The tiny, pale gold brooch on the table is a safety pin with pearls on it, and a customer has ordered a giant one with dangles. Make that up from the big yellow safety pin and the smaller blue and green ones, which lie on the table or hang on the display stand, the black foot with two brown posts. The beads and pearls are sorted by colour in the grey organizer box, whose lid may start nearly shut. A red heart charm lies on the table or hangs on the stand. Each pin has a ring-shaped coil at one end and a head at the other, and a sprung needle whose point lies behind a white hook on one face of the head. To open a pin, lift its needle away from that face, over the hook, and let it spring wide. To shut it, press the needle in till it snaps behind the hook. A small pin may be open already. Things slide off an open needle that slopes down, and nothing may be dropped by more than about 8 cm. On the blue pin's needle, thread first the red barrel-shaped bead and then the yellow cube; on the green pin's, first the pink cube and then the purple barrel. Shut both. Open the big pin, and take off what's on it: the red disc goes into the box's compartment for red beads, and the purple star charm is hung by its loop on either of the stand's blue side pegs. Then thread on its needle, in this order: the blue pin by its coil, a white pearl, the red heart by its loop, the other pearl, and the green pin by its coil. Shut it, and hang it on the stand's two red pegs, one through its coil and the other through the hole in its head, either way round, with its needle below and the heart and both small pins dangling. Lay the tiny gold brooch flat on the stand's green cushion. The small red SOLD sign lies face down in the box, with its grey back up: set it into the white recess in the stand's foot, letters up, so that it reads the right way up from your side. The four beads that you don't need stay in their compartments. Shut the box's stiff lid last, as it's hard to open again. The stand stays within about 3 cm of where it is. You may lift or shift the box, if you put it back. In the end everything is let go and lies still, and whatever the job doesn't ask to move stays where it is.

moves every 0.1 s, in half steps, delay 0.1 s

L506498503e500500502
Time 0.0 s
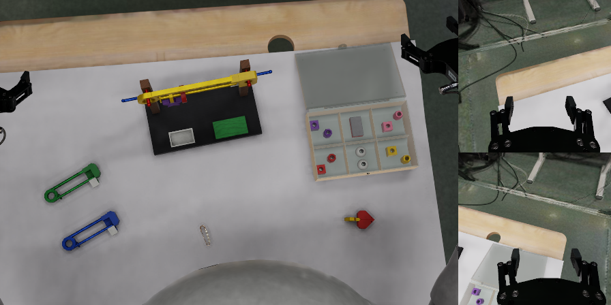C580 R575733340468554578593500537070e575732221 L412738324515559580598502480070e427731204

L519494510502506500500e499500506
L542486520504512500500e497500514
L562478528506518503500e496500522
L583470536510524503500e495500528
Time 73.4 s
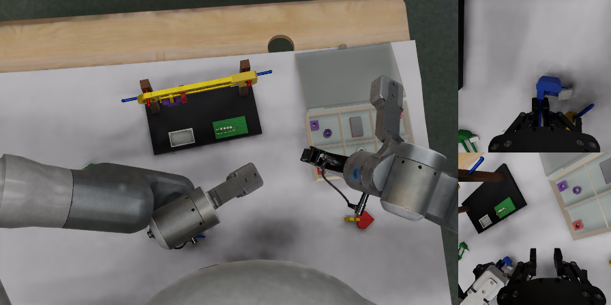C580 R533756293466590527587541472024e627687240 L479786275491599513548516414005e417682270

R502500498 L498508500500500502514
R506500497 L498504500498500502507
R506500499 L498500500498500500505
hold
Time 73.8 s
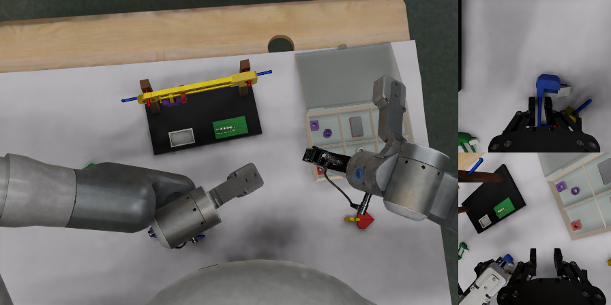C580 R534756293466590527587541472024e627687239 L479787275491599513548516414012e418682271

Le504492504
Le506492505
hold
hold
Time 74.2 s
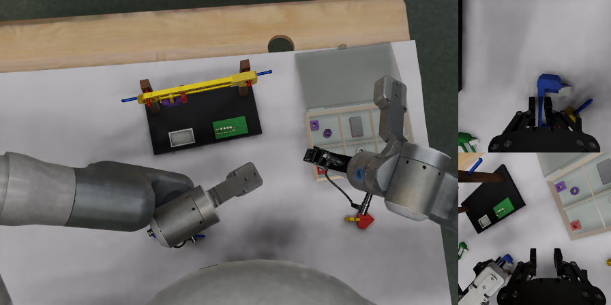C580 R534756293466590527587541472024e628687239 L478787275491599513548515414012e417681271

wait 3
L492466499
L484430498500500498500
L460446516501500494500
L439478528501498492500
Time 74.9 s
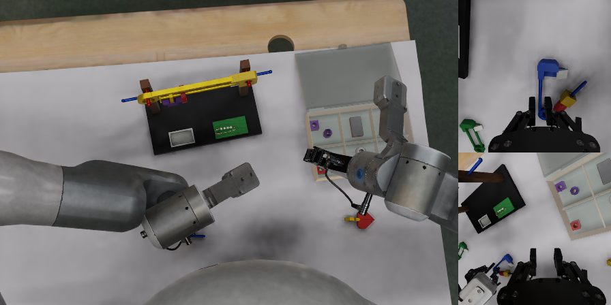C580 R534756293466590527587541472024e628687239 L476780274492599511548514413012e413676270

L423494528499494494500e434456461
L446496517e464460478
L445494523500498496500
L440496522499498494500
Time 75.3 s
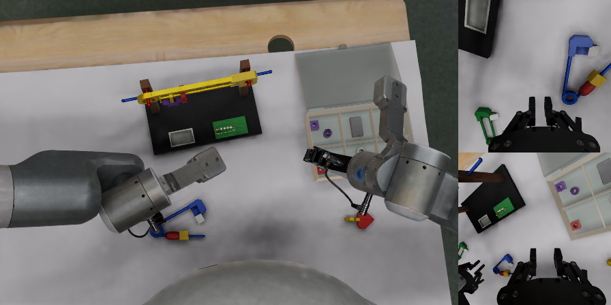C580 R534756293466590527587541472024e628687239 L465778279497599510549510414012e402669263

L421496526497494494500
L448496521
L445496523500496498500
L438498522499498494500
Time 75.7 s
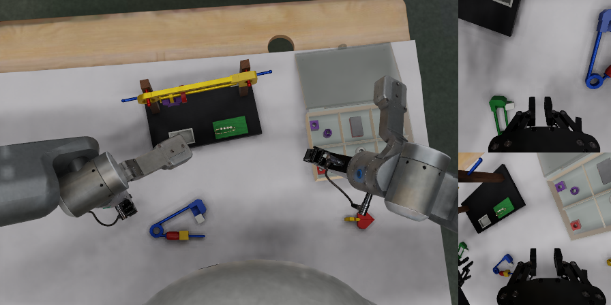C580 R534756293466590527587541472024e628687239 L454777282502600508551506414012e394664255

L425496527499496494500
L445496523
L456496520500496498500e476508463
L460498516498498496500e476514461
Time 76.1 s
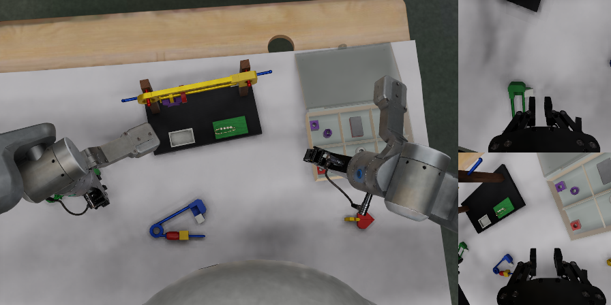C580 R534756293466590527587541472024e628687239 L443777286505600507551503414012e389660249

L461500512498496496500
L469500511
L473498511500498498500
L477498510e490510479
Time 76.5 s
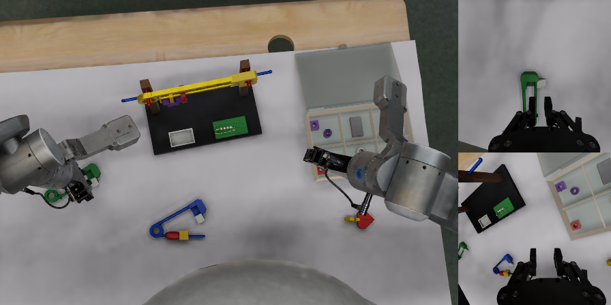C580 R534756293466590527587541472024e628687239 L437777288508600505552500415012e386661244

L479500508e490516479
L486502503
L485500505498498498500
L485500507
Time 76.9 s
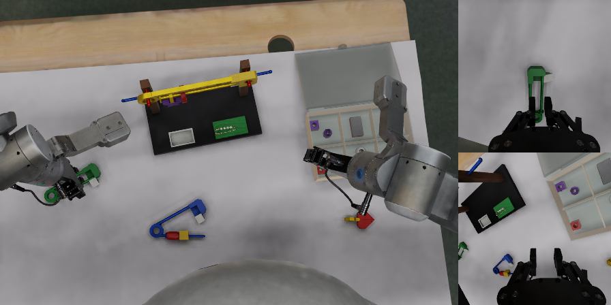C580 R534756293466590527587541472024e628687239 L434776289509599505552499415012e384663241

L483500508
L490500503
L494500503e497508492
L496500502e497510492
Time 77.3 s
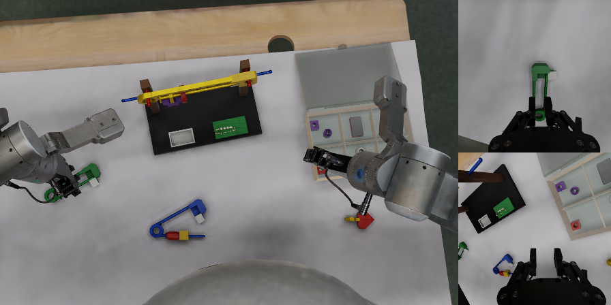C580 R534756293466590527587541472024e628687239 L432776290510599505553499415012e384662240

hold
hold
hold
hold
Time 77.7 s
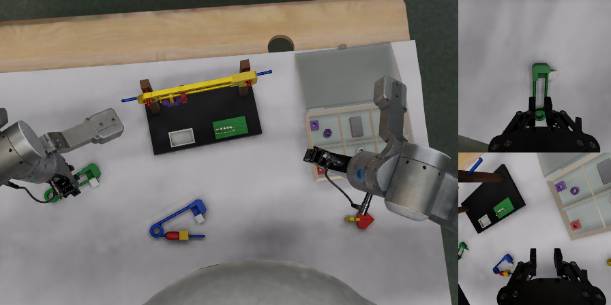C580 R534756293466590527587541472024e628687239 L432776290510599505553499415012e384663239

L494516503
L489532507502502498500
L492526503
L496524496
L502524500
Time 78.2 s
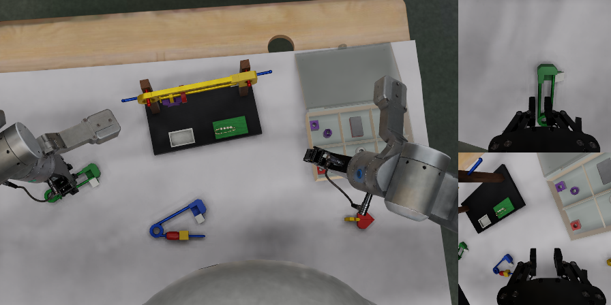C580 R534756293466590527587541472024e628687239 L430781291510599506552500415012e384665240

L502526500
L504520500e504520502
L504516498e502518500
L502514498
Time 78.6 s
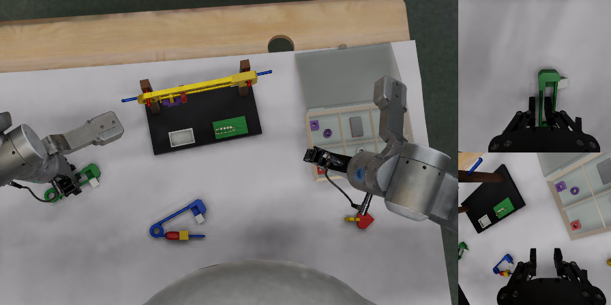C580 R534756293466590527587541472024e628687239 L431785291510599506552500414012e385667242

L500514500
L502512502
L504512500
L502508500
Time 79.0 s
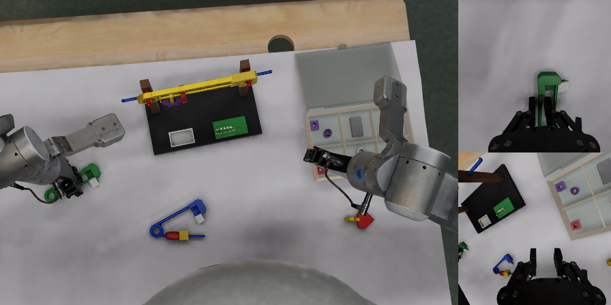C580 R534756293466590527587541472024e628687239 L431787291510599506552499415012e385669242

L502506500
L502502502500500500488
L502500502500500500488
L502500502500500500495
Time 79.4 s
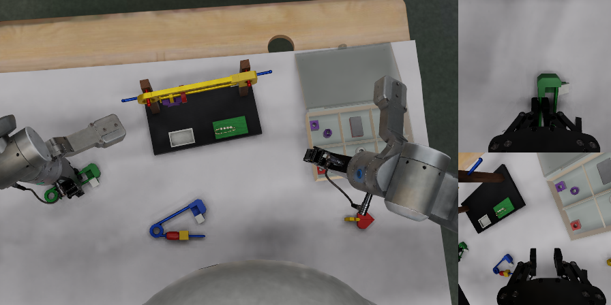C580 R534756293466590527587541472024e628687239 L431788291510599506552499415005e386670243

hold
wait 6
R486506499507496509490 L506470501502498500497
R472514495514492519491 L510442501502496498497
R479520488511492515493 L511440507
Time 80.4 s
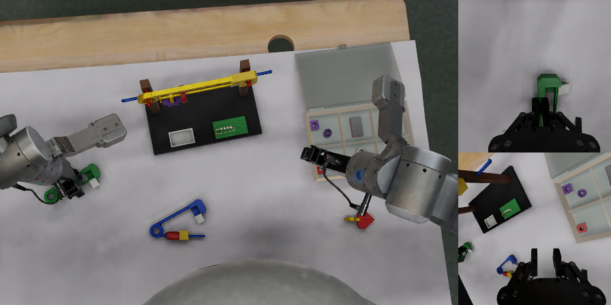C580 R532756294460586531585547476019e628686238 L432785290510599505553499415004e385669242

R485522486509494513500 L535464510505490492497
R479520492513492515500 L561480508507482489497
R481524488511492515500 L574486503505480488497
R479522490510492517500 L574490501505480488497
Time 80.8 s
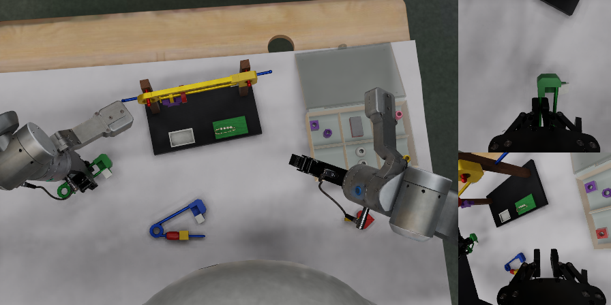C580 R526758293448578536579559486014e629686234 L440778293515598511561500421004e384668240

R479522492512494517500 L578494504507482487497
R481524490513494515500 L578496502505482486497
R487516491505496509500 L548498499503490492497
R487516493505496509500 L548498501503490492497
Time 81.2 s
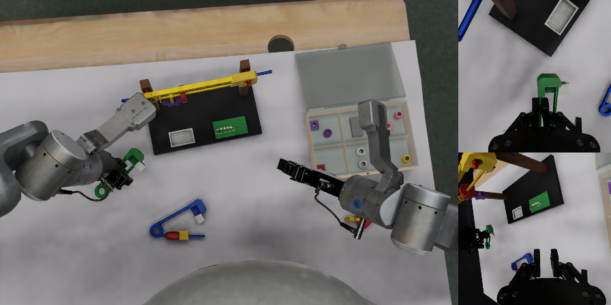C580 R522762291438568540572569496014e629687232 L454776294520596517571497430004e386673242

R476514496511494515500 L562496504505482490497
R475522489512492517500 L580494502507482487497
R487516493507496511500 L551498497503490492497
R487516493505496509500 L548498499503490492497
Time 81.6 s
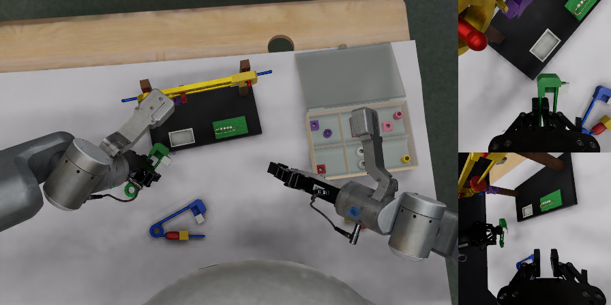C580 R518764291430558541565576504014e628690231 L465775295524594523579495438004e388678245

R478514496511494515500 L562494506505482490497
R475520491512492517500 L578494502505482486497
R487516493507496509500 L550498499503490490497
R484514494507496511500 L548498499503490492497
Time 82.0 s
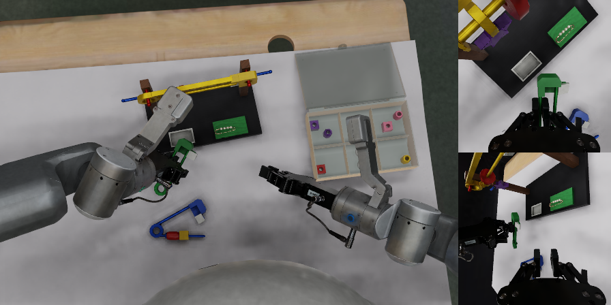C580 R514766290423548542557581513014e626694231 L477774296527592530585492448004e392682249

R476514496513492515500 L562494506507482491497
R477520492511494515500 L574494501507482489497
R484514494507496511500 L551498495503490492497
R486512495505496509500 L541498496501492492497
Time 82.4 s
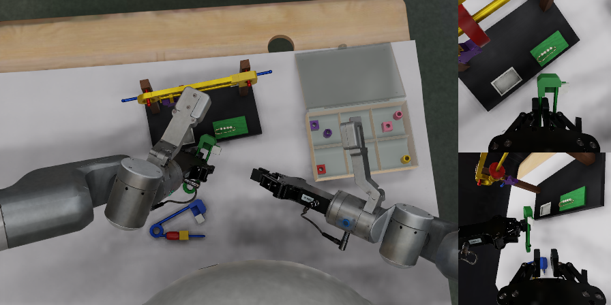C580 R510768289417537542548585521014e624699230 L488773298529588537590489457004e397688252

R486510497507496509500 L536496502503490492497
R486512497505496507500 L536498502503492494497
R490510497503498506500 L530500501502494496497
R490506497504498504500 L524498500502494496497
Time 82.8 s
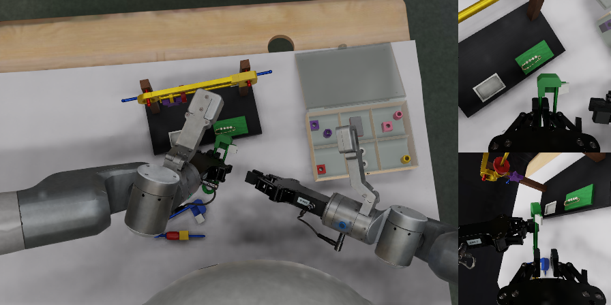C580 R508770289414530541543587526014e621702231 L494773298530586540592485463004e401691254

R492506497504498504500 L518498500500494496497
R492504497 L516498502
R494506497504498502500 L514500501502496498497
R494506495 L514498501
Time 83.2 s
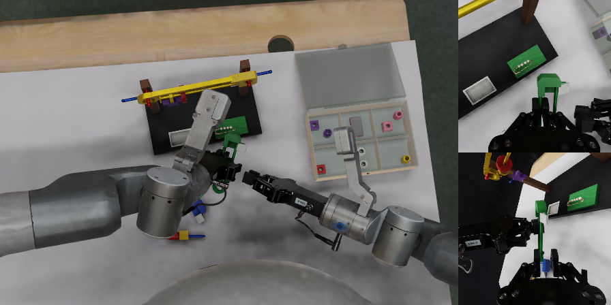C580 R507770288413527541540587529014e620704231 L498772298531586542593484466004e404693255

R494506497502498502500 L514500499500496498497
R494504497 L512498501
R496502500 L506500499
hold
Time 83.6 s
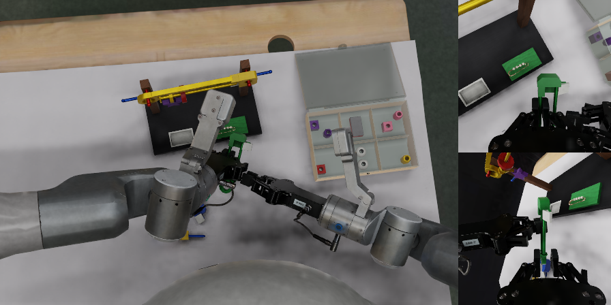C580 R506771288412525540539587530014e619705231 L500772298530585543593483468004e405695256

hold
hold
R485504507504500502500
R477506510
R475504512504500500500
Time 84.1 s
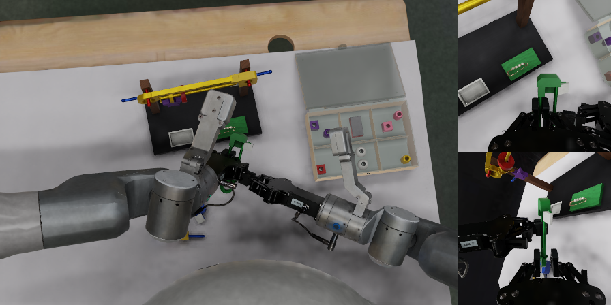C580 R505771289412524540538587531014e618706231 L501772298530585543593483468004e406695256

R483504510
R487504509
R489504507
R494502503500502500486
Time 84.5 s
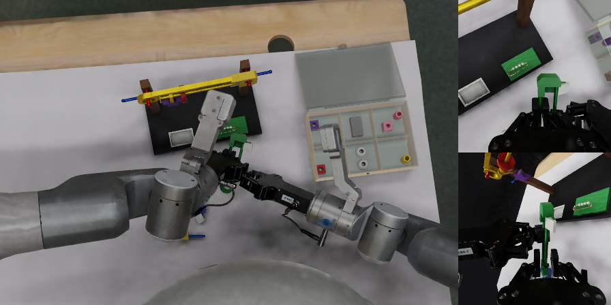C580 R501772290412523541538587533014e615709232 L500772298530585543593483468004e406695256

R498502502500500500486
R500502500500500500494
hold
hold
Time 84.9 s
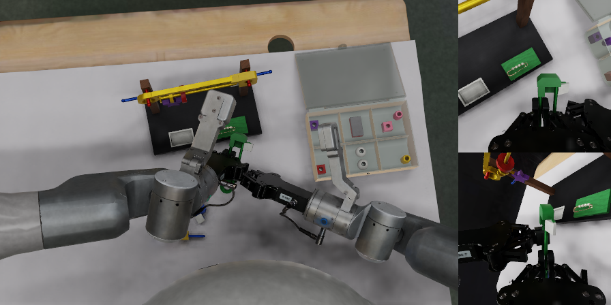C580 R501772291412523541538587533004e615709232 L501772298530585543593483468004e406695256

hold
R498500498506496497497
R496498498515492491497
R498498498519494492497
R500498498521500494497
R504498498516514504497
